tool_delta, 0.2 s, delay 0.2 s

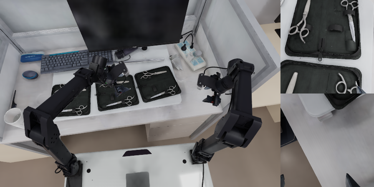R 312 747 376, -33 94 10, 30 1 95, 69. L -91 737 442, 64 72 26, 39 -1 -92, 87. Camera 917, -1 89 46, 100 1 0

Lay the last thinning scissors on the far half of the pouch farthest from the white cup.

done
